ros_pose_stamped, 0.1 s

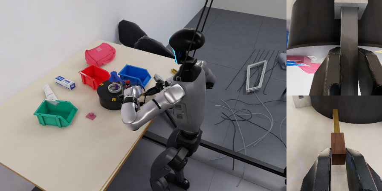R 235 -75 37, 63 72 -30, 75 -66 -2, 12. L 288 78 89, 63 -30 -72, 44 90 1, 14. Camera -285 827 881, 40 -66 -64, -85 -52 0
right_pose: {position: {x: 0.2348, y: -0.0754, z: 0.0368}, orientation: {x: -0.737, y: -0.324, z: -0.538, w: 0.250}}
right_gripper: {position: 0.0117}
left_pose: {position: {x: 0.2879, y: 0.0785, z: 0.0892}, orientation: {x: 0.212, y: 0.902, z: -0.081, w: 0.367}}
left_gripper: {position: 0.0138}

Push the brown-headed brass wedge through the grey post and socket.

right_pose: {position: {x: 0.2327, y: -0.0488, z: 0.0334}, orientation: {x: -0.688, y: -0.382, z: -0.537, w: 0.303}}
right_gripper: {position: 0.0000}
left_pose: {position: {x: 0.2879, y: 0.0785, z: 0.0892}, orientation: {x: 0.213, y: 0.902, z: -0.082, w: 0.367}}
left_gripper: {position: 0.0000}
